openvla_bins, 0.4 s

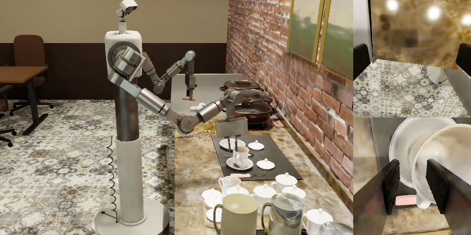R 309 174 1887, 12 93 34, 99 -13 1, 28. L 95 -155 2571, -3 94 34, 16 34 -93, 94. Base. Head -25 49. Camera 922, 0 -94 -34

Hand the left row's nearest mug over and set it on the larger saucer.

122 102 82 126 108 125 76 128 128 128 128 128 128 255 128 128 128 128 128
